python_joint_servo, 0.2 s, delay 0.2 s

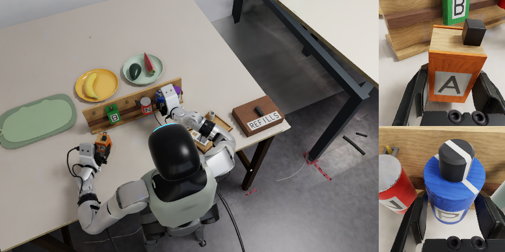R joints -36 -31 30 -6 64 35 -38, 411 -85 106, 90 16 -40, 16 -99 -3, 48. L joints -1 52 -14 13 -46 -10 -32, 334 194 53, 81 -55 -20, -56 -83 0, 42. Camera -331 101 1104, 49 -21 -84, -38 -93 1
right.servo_j([-0.628, -0.548, 0.517, -0.109, 1.117, 0.612, -0.666])
right.gripper.move(0.048)
left.servo_j([-0.022, 0.901, -0.248, 0.234, -0.805, -0.168, -0.557])
left.gripper.move(0.042)

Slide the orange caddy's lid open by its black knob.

right.servo_j([-0.623, -0.549, 0.516, -0.114, 1.118, 0.615, -0.673])
right.gripper.move(0.004)
left.servo_j([0.036, 0.829, -0.390, -0.257, -0.703, 0.043, -0.098])
left.gripper.move(0.000)
